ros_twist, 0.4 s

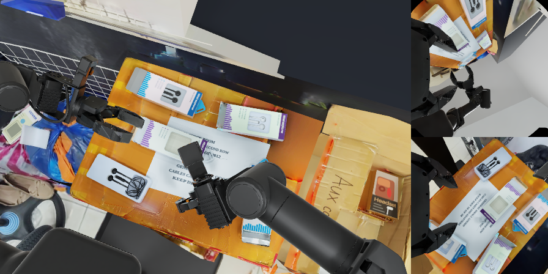R 290 -97 86, 5 14 -99, 77 -64 -6, 101. L 347 104 173, 6 -99 -12, -53 -14 84, 99. Camera 246 -118 1001, 19 9 -98, 44 -90 0

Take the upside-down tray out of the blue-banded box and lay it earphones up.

right_twist: {linear: {x: 0.095, y: -0.225, z: 0.001}, angular: {x: -0.20, y: 0.16, z: -0.93}}
right_gripper: {position: 0.100}
left_twist: {linear: {x: -0.028, y: 0.010, z: 0.051}, angular: {x: -0.67, y: 0.67, z: 0.41}}
left_gripper: {position: 0.100}
